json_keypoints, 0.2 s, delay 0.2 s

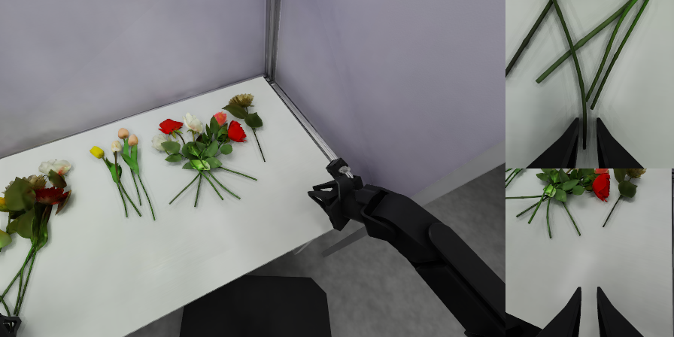R 433 -116 131, 53 56 -64, 72 -69 0, 16. L 154 535 21, 32 25 -91, 62 -78 0, 17. Base. Camera 220 26 607, 50 1 -87, 3 -100 1
{"right": {"points": [370.0, -183.6, 207.4, 420.3, -104.0, 130.8, 446.5, -128.9, 130.7]}, "left": {"points": [115.6, 504.5, 131.0, 165.2, 520.4, 21.3, 142.0, 549.5, 21.3]}, "base": [0.0, 0.0, 0.000]}

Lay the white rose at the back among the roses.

{"right": {"points": [370.0, -183.5, 207.0, 420.3, -103.7, 130.7, 446.7, -128.7, 130.5]}, "left": {"points": [114.4, 505.4, 127.6, 163.6, 521.5, 17.8, 140.9, 550.0, 17.8]}}
